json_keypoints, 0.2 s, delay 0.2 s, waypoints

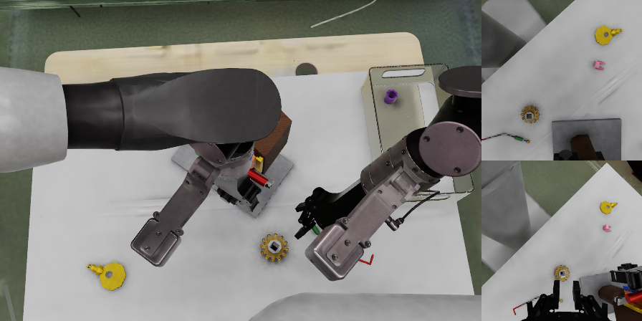R 236 -33 275, -24 49 -84, 72 67 18, 17. L 316 75 220, -4 2 -100, 60 80 0, 17. Camera 112 64 964, 32 -1 -95, -3 -100 0
{"right": {"points": [265.6, -92.1, 375.1, 222.9, -45.5, 271.4, 249.6, -20.6, 278.3]}, "left": {"points": [320.9, 72.3, 339.4, 327.0, 90.0, 219.5, 305.0, 60.6, 219.6]}}

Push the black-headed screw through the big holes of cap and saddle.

{"right": {"points": [266.8, -92.9, 374.5, 223.2, -45.4, 271.7, 249.7, -20.8, 278.4]}, "left": {"points": [326.2, 68.4, 340.2, 328.4, 79.1, 220.2, 316.4, 63.0, 220.3]}}
